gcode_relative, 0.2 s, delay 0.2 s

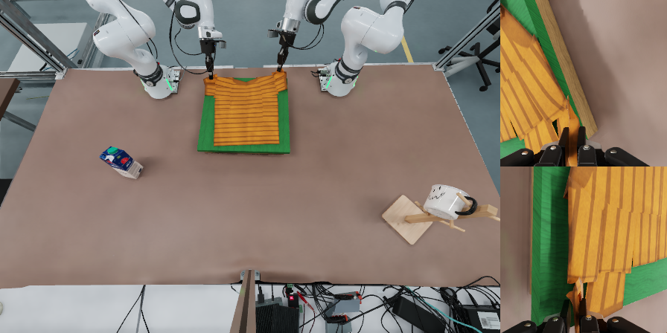R -10 -207 102, 63 0 -77, 77 5 63, 12. L -51 173 111, 50 -20 -84, -76 38 -53, 12. Camera 823 28 932, -34 -2 -94, 0 100 -2

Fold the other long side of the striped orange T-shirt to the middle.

T1 G91 G1 X0.0 Y0.0 Z0.0 A0.0 B0.0 C0.0 S0.0
T2 G91 G1 X4.5 Y1.5 Z-0.9 A0.4 B-0.7 C0.5 S0.2
